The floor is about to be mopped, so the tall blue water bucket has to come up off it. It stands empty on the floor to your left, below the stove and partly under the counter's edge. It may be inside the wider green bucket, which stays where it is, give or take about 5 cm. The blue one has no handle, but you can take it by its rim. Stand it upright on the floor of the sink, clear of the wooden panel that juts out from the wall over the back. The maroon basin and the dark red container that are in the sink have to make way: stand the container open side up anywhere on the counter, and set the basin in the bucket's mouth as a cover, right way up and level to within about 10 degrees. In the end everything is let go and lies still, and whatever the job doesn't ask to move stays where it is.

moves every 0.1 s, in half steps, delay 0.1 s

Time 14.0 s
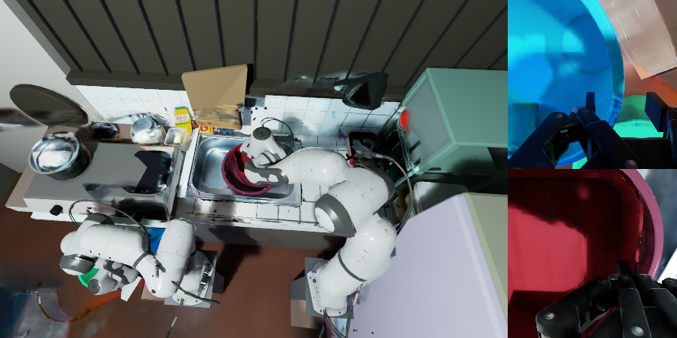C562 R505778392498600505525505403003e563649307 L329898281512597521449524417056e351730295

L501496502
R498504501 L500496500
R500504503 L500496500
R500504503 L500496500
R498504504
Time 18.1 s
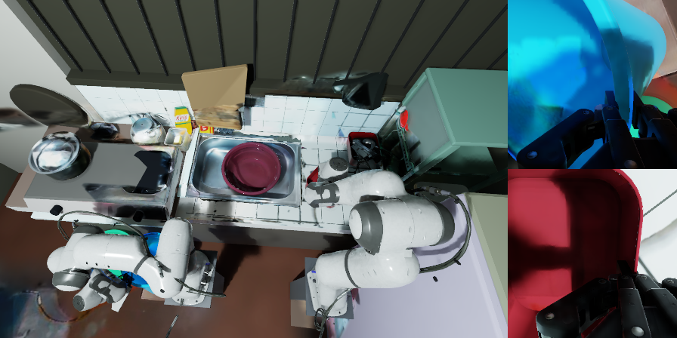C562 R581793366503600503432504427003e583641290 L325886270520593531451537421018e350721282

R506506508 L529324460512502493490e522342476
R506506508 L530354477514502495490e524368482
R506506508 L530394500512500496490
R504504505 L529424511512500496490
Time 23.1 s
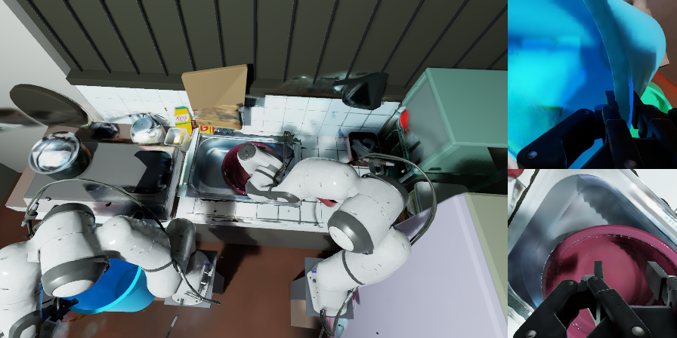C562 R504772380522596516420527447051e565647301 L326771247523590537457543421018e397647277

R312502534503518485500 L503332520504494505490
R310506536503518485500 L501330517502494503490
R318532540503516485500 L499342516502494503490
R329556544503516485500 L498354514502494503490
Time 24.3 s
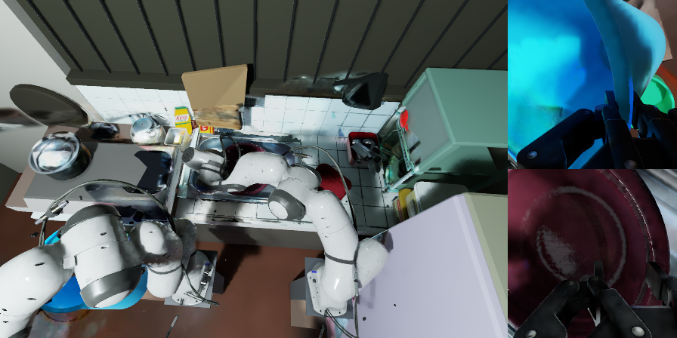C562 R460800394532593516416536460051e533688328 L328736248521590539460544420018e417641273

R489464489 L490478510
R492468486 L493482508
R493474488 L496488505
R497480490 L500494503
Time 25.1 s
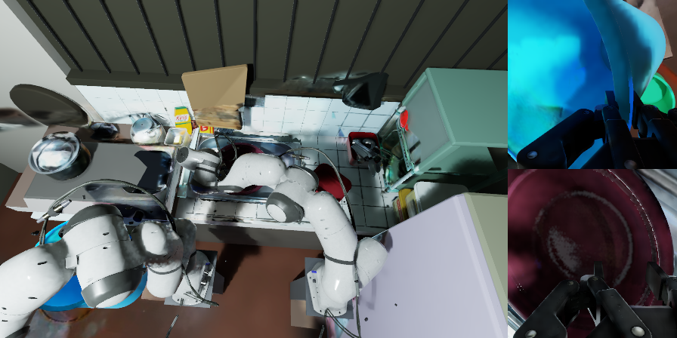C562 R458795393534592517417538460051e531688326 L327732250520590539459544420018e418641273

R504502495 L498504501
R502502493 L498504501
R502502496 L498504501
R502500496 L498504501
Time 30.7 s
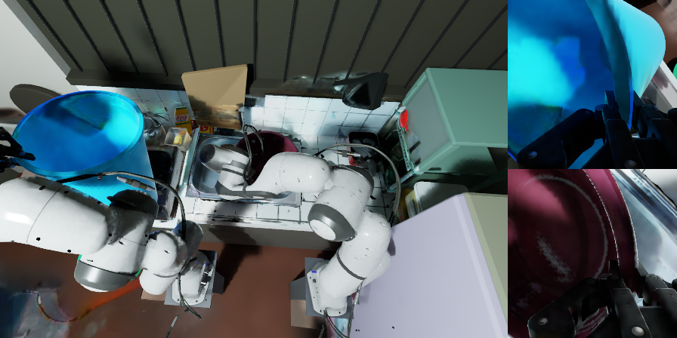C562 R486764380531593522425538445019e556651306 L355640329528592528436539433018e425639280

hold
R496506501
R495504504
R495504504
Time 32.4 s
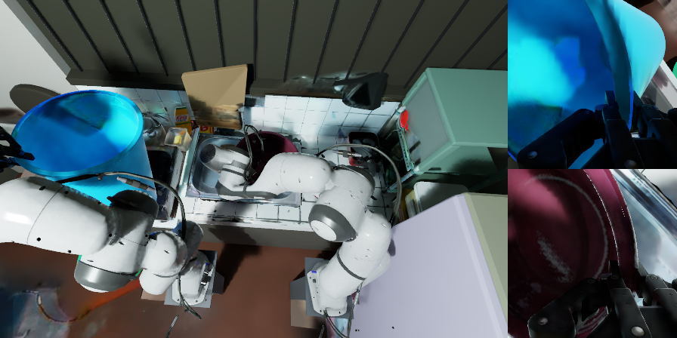C562 R486765380530593522425537445019e556651306 L355639329527592528436539433018e425639280

R533478490502504499490 L527504525502514499490
R567454479502508499490 L560508555502532499490
R598430467500510497490 L587510579502548496490
R627410455502512496490 L612516598502560496490
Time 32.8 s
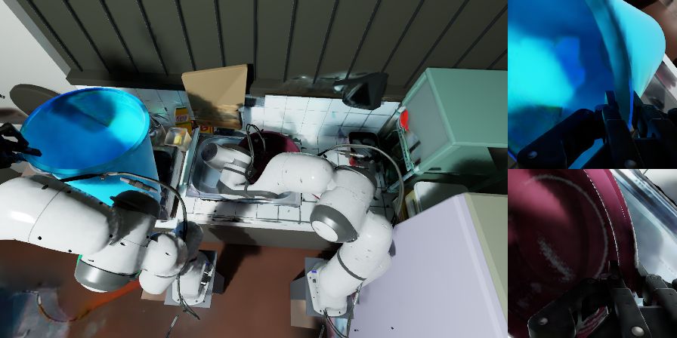C562 R490762380530593520423536447019e559649302 L361640336531592526430540441018e426639281

R644398447504514495490 L628520606502568493490
R650394442505514496490 L635530603502566493490
R653396442505512496490 L636538597502564493490
R652398445505512496490 L634548588501558494490
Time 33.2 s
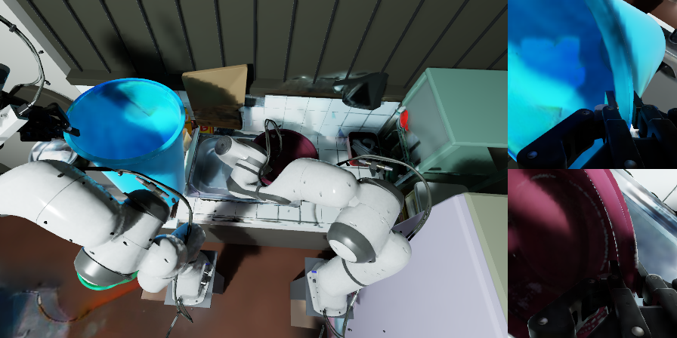C562 R507748375533593518420538453019e568642288 L382643354540590515416543467018e429639282

R650398449503510498490 L633556584502552493490
R644398454503510498490 L632564580504544495490
R639396458502508499490 L633572577502540493490
R635394462503508500490 L633578571504534495490
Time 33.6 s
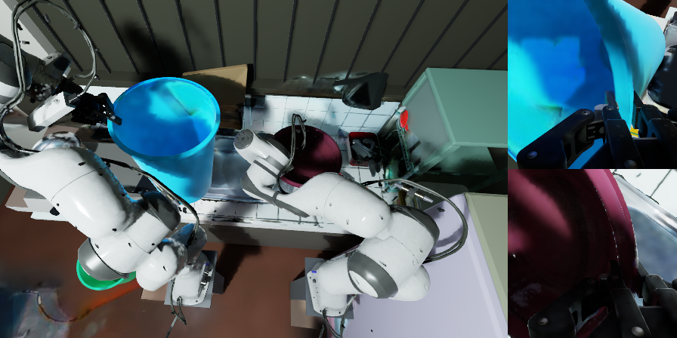C562 R527732371536592517419540457019e576640270 L403651369545589505412546487018e433639282

R630394465503506500490 L633582567502530493490
R625394469 L633582564502526493490
R622394471501504502490 L633582564501524494490
R620394475 L633580564501520494490
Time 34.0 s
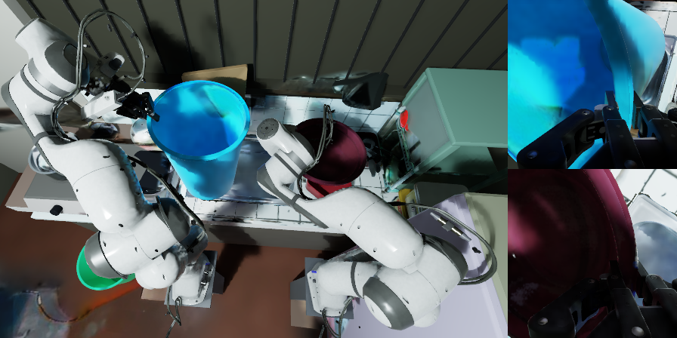C562 R545715369537591517418540460019e583641257 L425663381548588499412548501018e437639281

R617394478 L634578566501516494490e502500503
R613390483501502502490 L634576566501512494490e497500510
R610388488 L634572568499510493490
R608388492502502499490 L635570570499506493490
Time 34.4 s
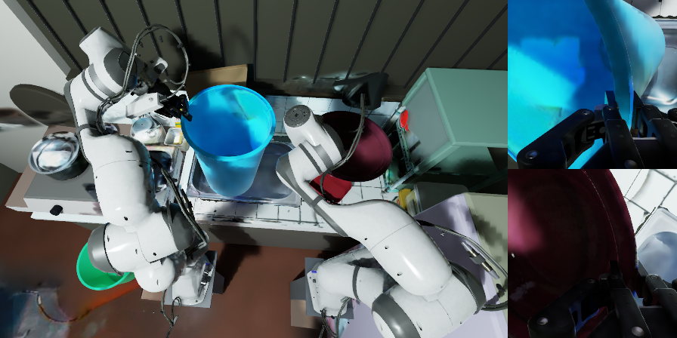C562 R561699366535592516417539461019e587643247 L448676392549587496413549508018e439639281

R608388495 L636570574498504491490
R593406499 L630578576498502491490
R577424501502502496490 L626586575498502491490
R550454502 L604604566498502491490
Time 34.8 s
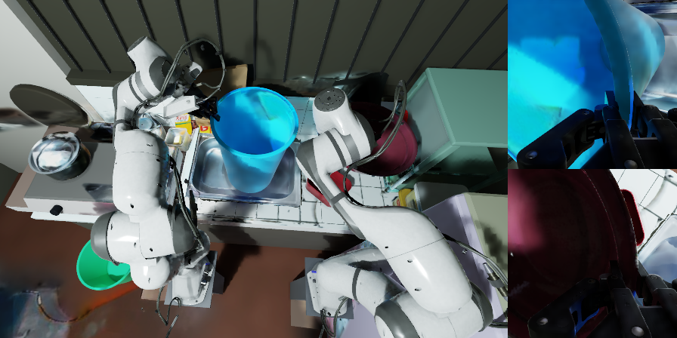C562 R574685365534592517416538462019e589645243 L470689401550586496414550509018e439639285

R530474502 L587618559497502492490
R520488503 L555618546498502494490
R515492503 L534612534498504494490
R515492503 L517590525501504494490
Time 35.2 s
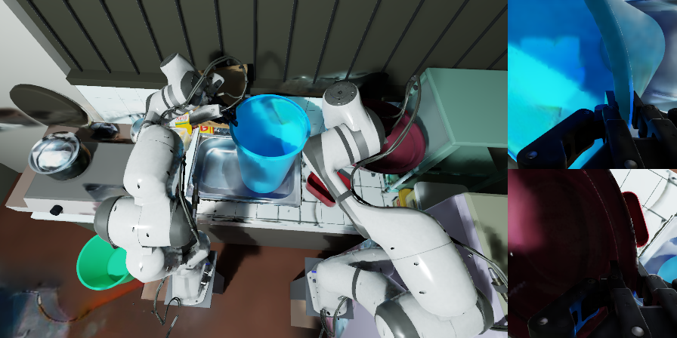C562 R576683365534593516416538462019e589645243 L481709408551586495414551507018e438640291

R515492503 L510572520501506494490
R512494503 L508552517504506495490
R508496504 L509540515504508495490
R505498504 L508528514505508494490
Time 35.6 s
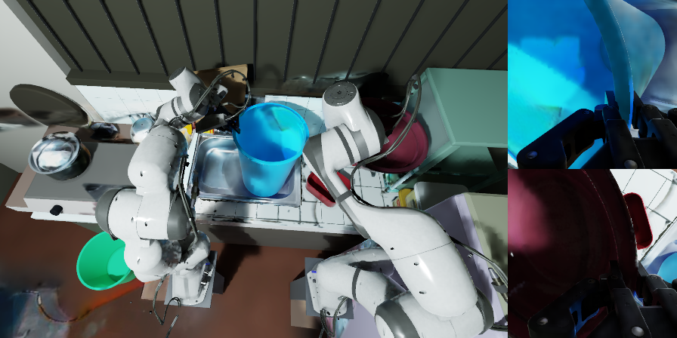C562 R578682365536592517416540462019e589645243 L482721409551586495414551505018e437640295

L510522513505508494490
L510516513504508495490
L509512511504508495490
L509510511504510495490
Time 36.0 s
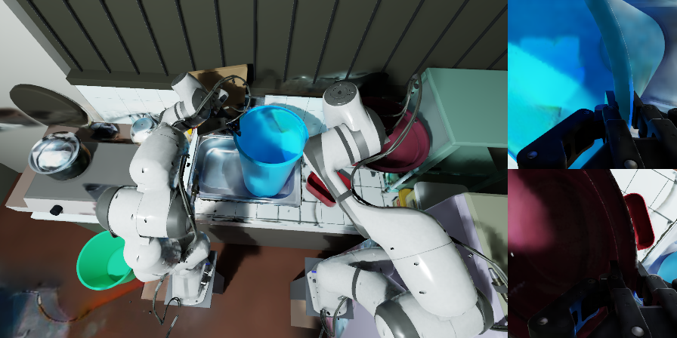C562 R578682366536592517417540462019e589645243 L483724409552586496415552505018e437640296

L509512511504510495490
L507510509502510496490
L506510511503510498490
L505508509503510498490
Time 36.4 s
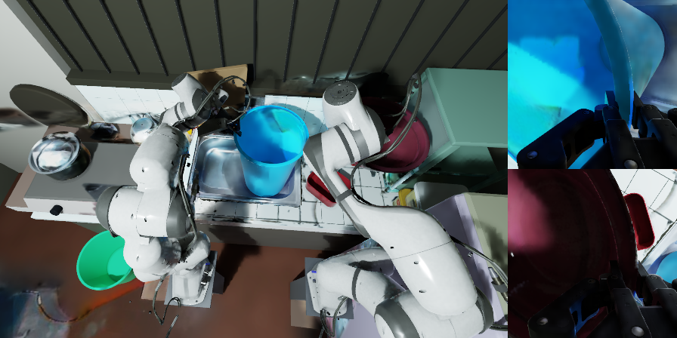C562 R578682366536592517417540462019e589645243 L483725410552585496415552505018e437640296

L505508509503510498490
L505508509503508498490
L505508509503508498490
L505508509500508497490
L505506506500506497490
L504504505
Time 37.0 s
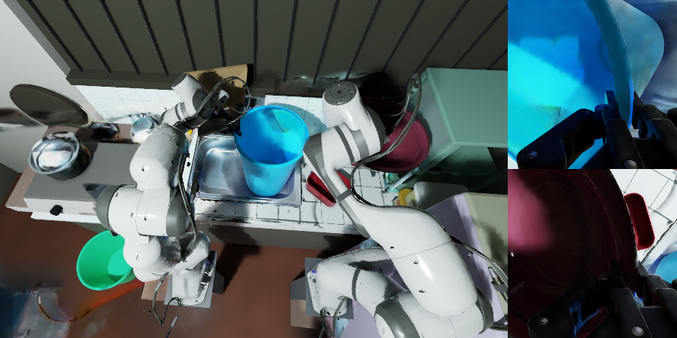C562 R578682366536592517417540462019e589645243 L483726411553585496416553509018e436640297

hold
hold
hold
L496498498
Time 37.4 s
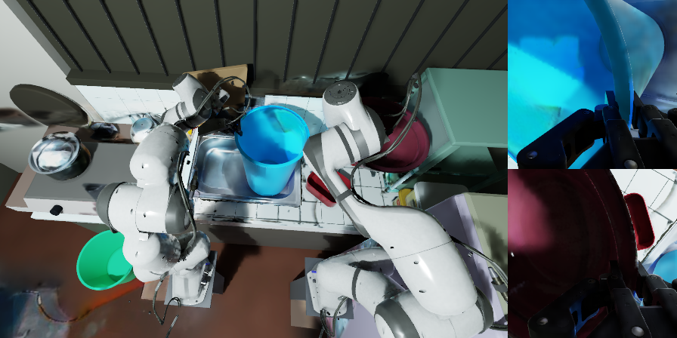C562 R578682366536592517417540462019e589645243 L484726411554584495416554509018e436641298

L496498498
L496498498
L496498498
L496498498
L496498498
R483502501 L495498496498500501538
R466502501500498500490 L495496496498500501538
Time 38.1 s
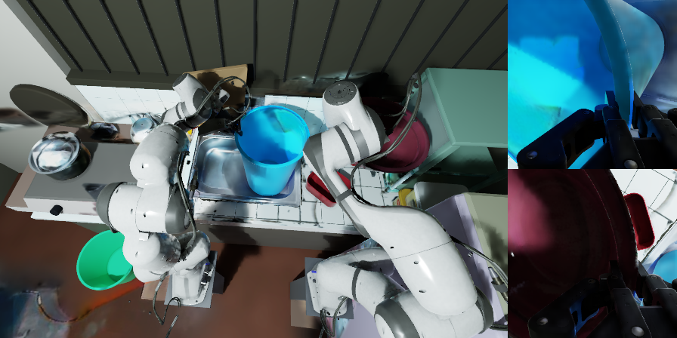C562 R578682366536592517417540462019e589645243 L484726411554584495416554509018e436641299

R432506504500496500490 L495496496498500501538
R404508506498494501490 L496496498498500501528
R381512506500494503490 L486482498500500503518
R372514508500496503490 L476468498500500503509
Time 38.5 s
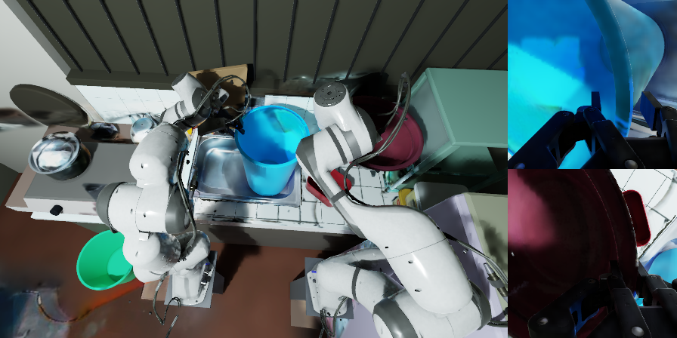C562 R569682366537591518419541459019e587644245 L484725411554584495416554510056e436641298

R372514508498496504490 L449430499
R372514508498498504490 L423398499
R373514510498498504490 L390384479501496507533
R375514511498498504490 L367386459502494509533
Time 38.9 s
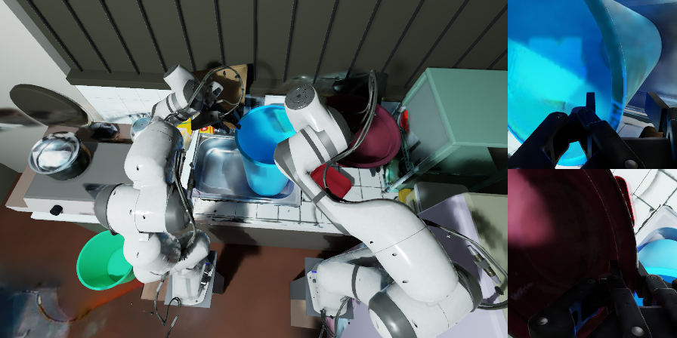C562 R552684368537591520421542455019e584642251 L475713412554584494417555509059e435640296

R376514513 L355406433503494513530
R375514515498500504490 L350426414504496515520
R368516522 L351440403504496515510
R358520526496500505490 L352448397504496515500
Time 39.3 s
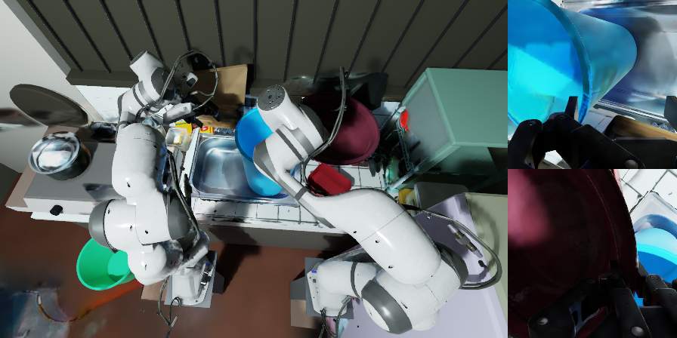C562 R536686371536591522423542453019e580640260 L452699403550586495414551506089e436639289

R350522535 L351454395504496515500
R345524542 L352456394504496515500
R346524553 L360460398504496512500
R347524560 L367460403504498512500
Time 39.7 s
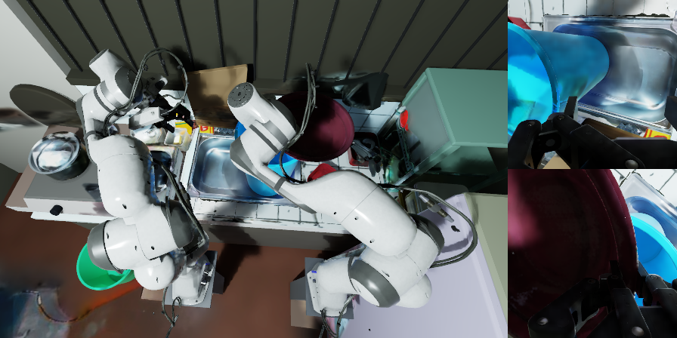C562 R515689376533592522423540451019e573640275 L429691389545589496411545503089e438639281

R352524564 L394468422505498509500
R355524564497506500490 L421474440503500508500
R378520551498506501490 L457486465502502506500e496502478
R397514540498506501490 L481496482502504503500e495500484
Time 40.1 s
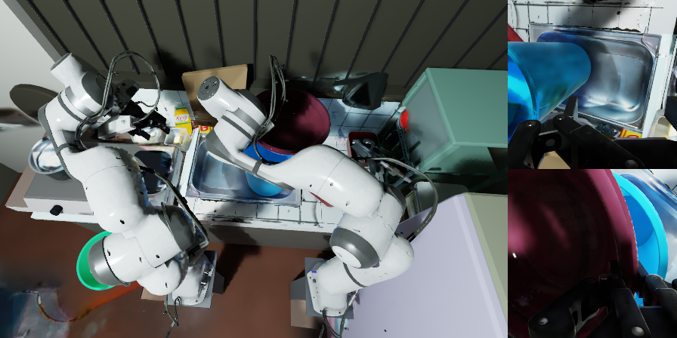C562 R496693386534591522423540450019e564644293 L414686379542591498409542501089e439640277

R430506521498506501490 L495500491
R458498507500506500490 L501502494
R475492497 L501502494
R484492489 L501502494
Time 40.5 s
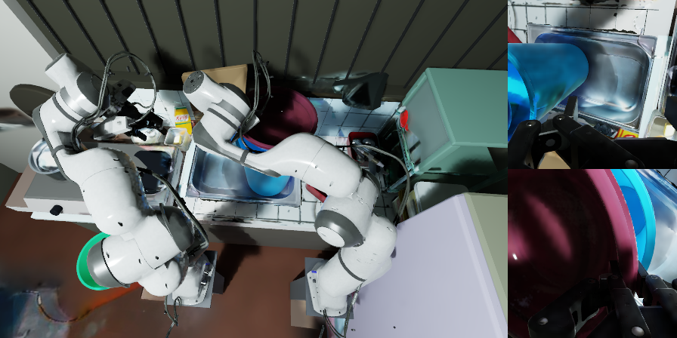C562 R490695390534592520422539450019e558649303 L413686379541591498409541502089e439640276

R487492487 L501502494
R486496485 L499502496
R489498489 L500502497
R492502493
